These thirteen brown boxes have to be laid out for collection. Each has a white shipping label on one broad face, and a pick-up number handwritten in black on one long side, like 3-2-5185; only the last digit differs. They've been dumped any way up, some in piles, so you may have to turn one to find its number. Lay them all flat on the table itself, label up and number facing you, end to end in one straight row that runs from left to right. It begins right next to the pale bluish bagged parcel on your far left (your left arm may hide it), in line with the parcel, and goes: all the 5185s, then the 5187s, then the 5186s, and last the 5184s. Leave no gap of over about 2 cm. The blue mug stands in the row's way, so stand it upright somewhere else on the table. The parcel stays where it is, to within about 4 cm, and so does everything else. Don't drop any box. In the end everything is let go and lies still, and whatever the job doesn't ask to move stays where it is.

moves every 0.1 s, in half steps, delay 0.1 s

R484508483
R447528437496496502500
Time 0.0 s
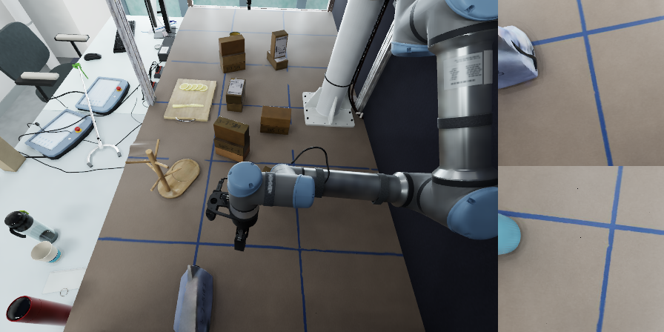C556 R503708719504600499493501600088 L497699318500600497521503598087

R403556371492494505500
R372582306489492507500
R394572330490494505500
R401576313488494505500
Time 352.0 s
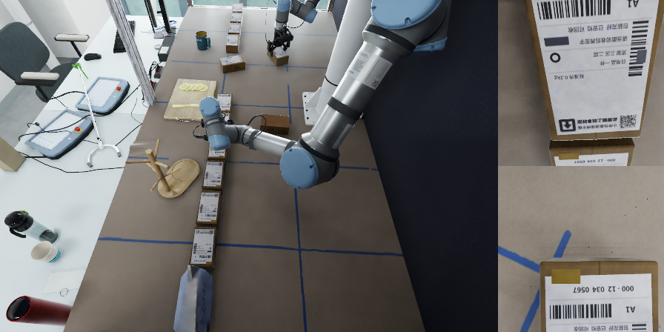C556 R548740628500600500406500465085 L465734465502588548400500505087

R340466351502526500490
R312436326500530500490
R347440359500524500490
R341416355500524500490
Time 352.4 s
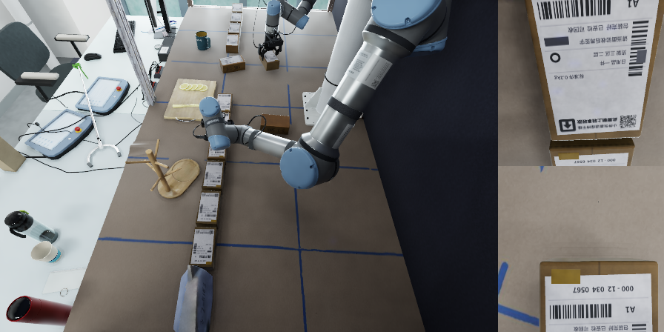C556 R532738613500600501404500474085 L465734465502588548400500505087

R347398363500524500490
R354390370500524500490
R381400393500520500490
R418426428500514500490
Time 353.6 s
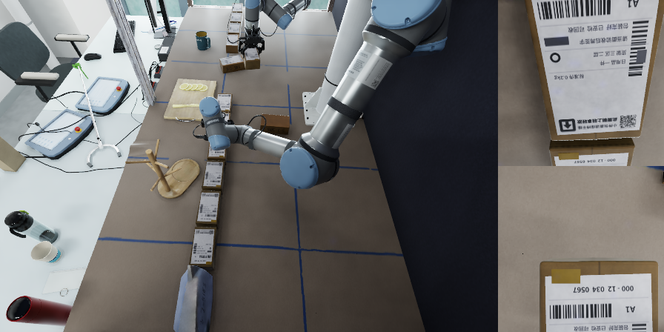C556 R506719589500600501401500488085 L465734465502588548400500505087

R491508495
R470524479500504500490
R437548454498508500490
R400570426498514500490
R369588401498518500490
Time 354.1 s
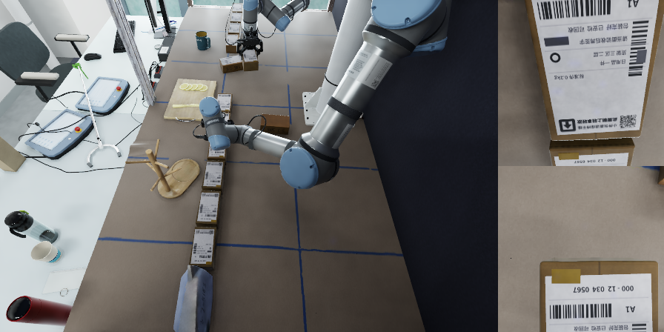C556 R501723586500600500400500490085 L465734465502588548400500505087

R348594385500520500490
R343592377500522500490
R349582380500522500490
R369566395500520500490
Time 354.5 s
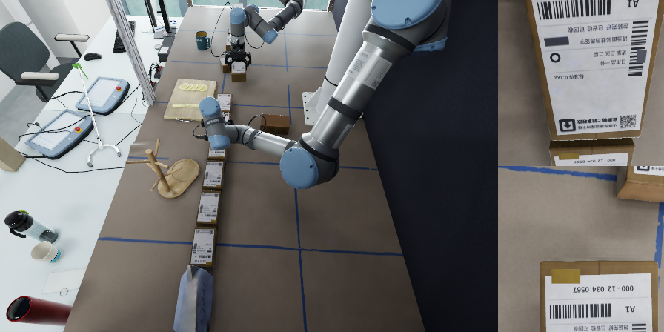C556 R483734572500600500400500499085 L465734465502588548400500505087

R401546417498516500490
R434528446498510500490
R463516468
R480508484
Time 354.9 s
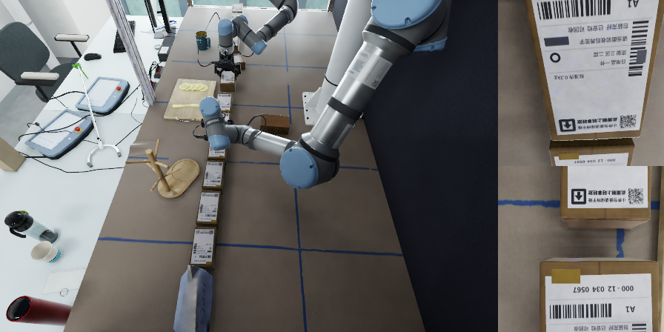C556 R471740563500600500400500505085 L465734465502588548400500505087

R491504493
R496502496
hold
hold
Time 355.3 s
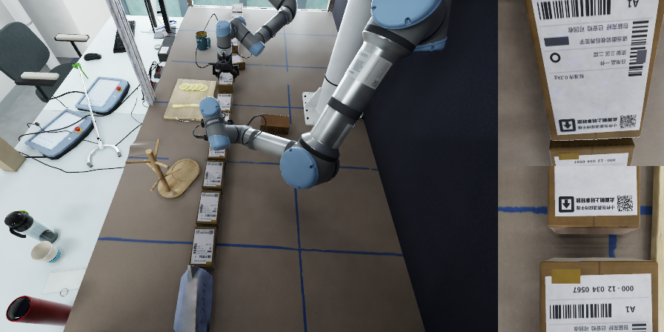C556 R470740562500600499400500505085 L465734465502588548400500505087

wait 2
R501506492
R502514482
R501522472
R503528466
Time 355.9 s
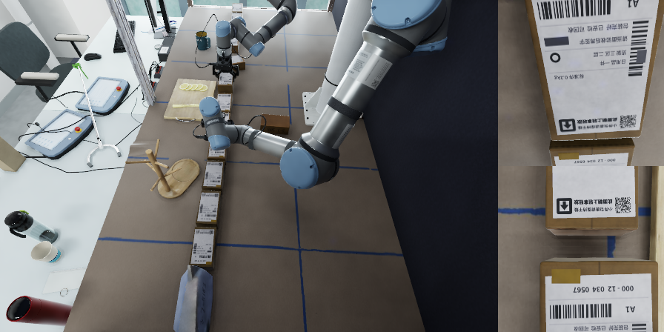C556 R470741562500600499400500505085 L465734465502588548400500505087

R503526468
R502528476
R502528484
R503528492
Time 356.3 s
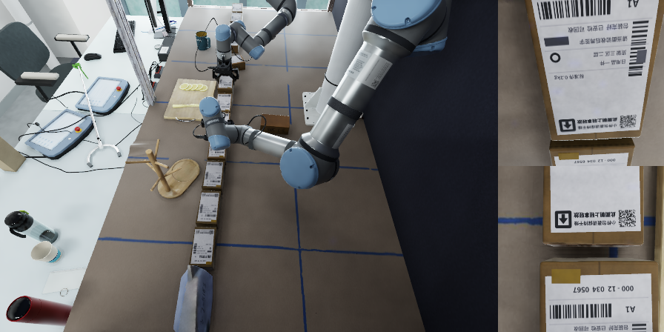C556 R470744558500600499400500505085 L465734465502588548400500505087

R504526496
R504520498
R504514498
R502508498502500500514
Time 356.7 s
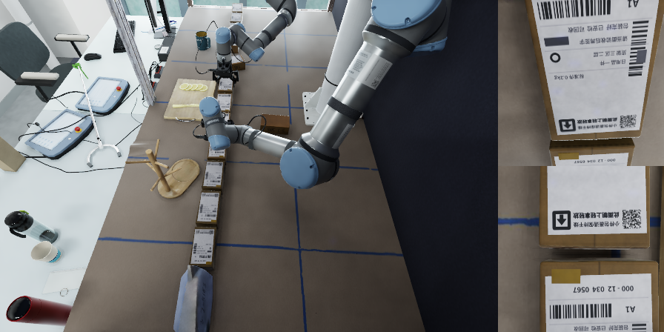C556 R470747558500600499400500505085 L465734465502588548400500505087

R502504498
hold
R502500498
R502486500
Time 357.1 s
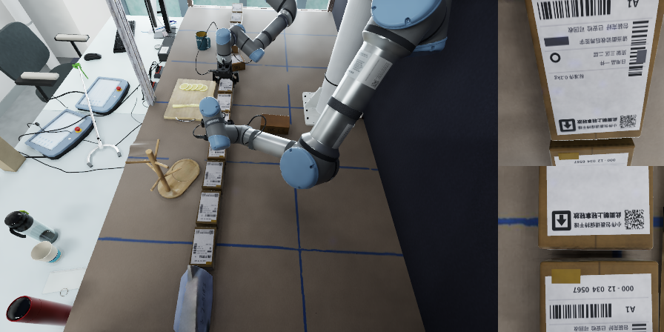C556 R470747557500600500400500505088 L465734465502588548400500505087

R502474500
R500462500
R500454500
R496450502
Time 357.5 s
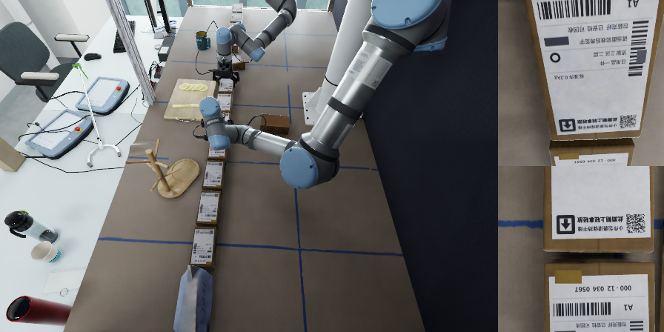C556 R470744557500600500400500505088 L465734465502588548400500505087

R496448504
R496448504
R497460506
R497472506
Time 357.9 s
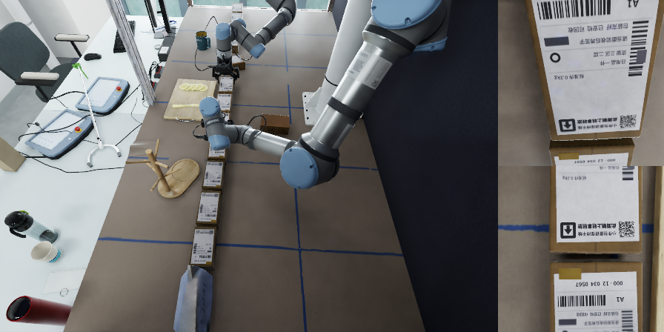C556 R470739556500600500400500505088 L465734465502588548400500505087

R499482506
R498490504
R498494504
R496496504
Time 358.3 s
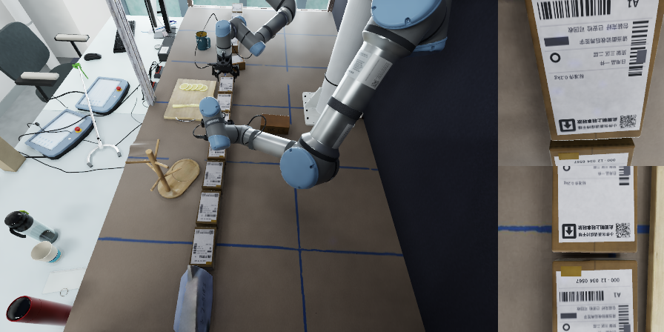C556 R470737557500600500400500505088 L465734465502588548400500505087

R498498504
hold
hold
hold
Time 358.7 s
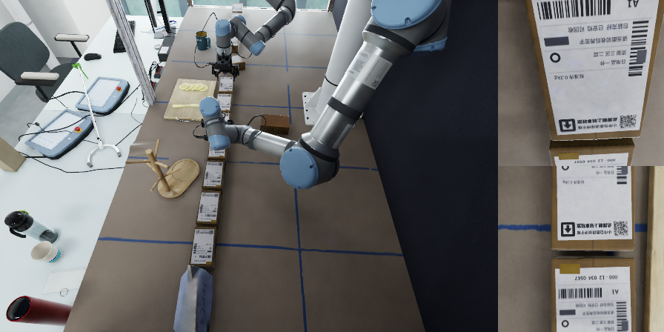C556 R470736557500600500400500505088 L465734465502588548400500505087

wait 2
R491500529506514495500
R475498593521548488500
R466492658536582482500
R465486672540590482500
R473486635533574485500
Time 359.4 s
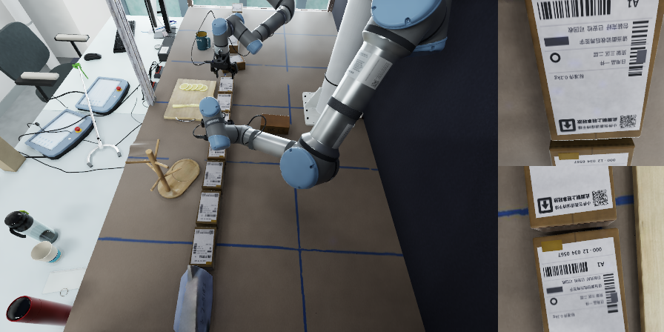C556 R468736567505600507402503521088 L465734465502588548400500505087

R485488590521548490500
R493492547512528495500
R496494522506514497500
R497496508502506500500
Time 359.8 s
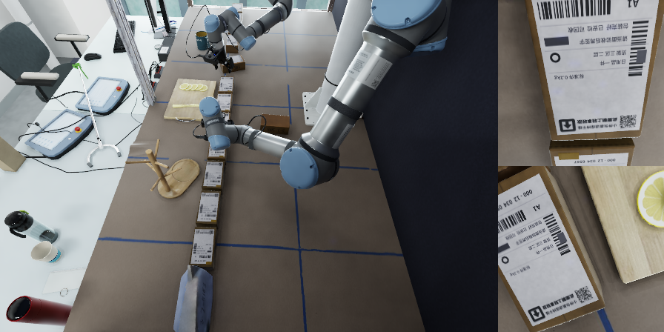C556 R465735580513598516411504546088 L465734465502588548400500505087

R498498502
hold
hold
hold
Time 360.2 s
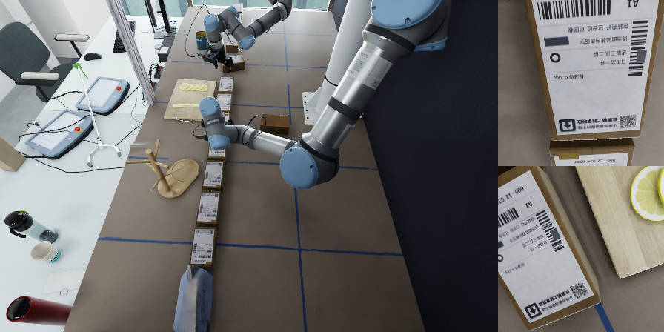C556 R465735581513598516412504547088 L465734465502588548400500505087

R496502519504512496500
R487506570515544484500
R479506631527586471500
R474498680538624462500
R475486693544642459500
R482480665539628466500
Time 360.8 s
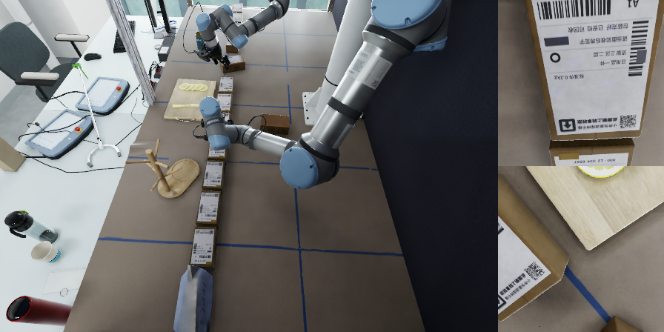C556 R463736594528594519430506571088 L465734465502588548400500505087

R489480614530592475500
R495486569518556484500
R497492534509530491500
R498496516504514496500
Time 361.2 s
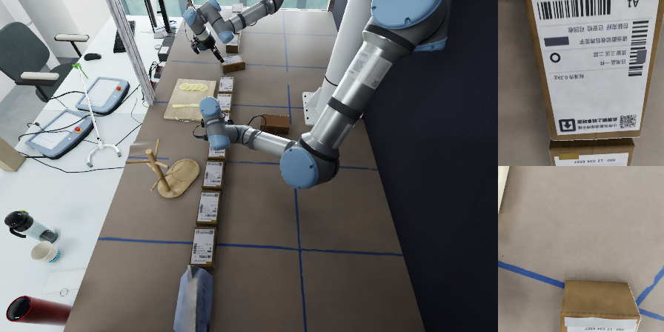C556 R461733611547587515469500595088 L465734465502588548400500505087

R499498508502506498500
hold
hold
hold
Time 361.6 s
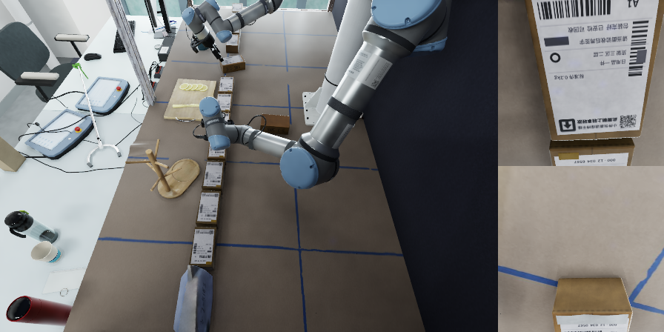C556 R461733612548586514472500596088 L465734465502588548400500505087

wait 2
R504508500488506497500
R508516501477512494500
R511522505465518491500
R513530511459522488500
R515534511467518489500
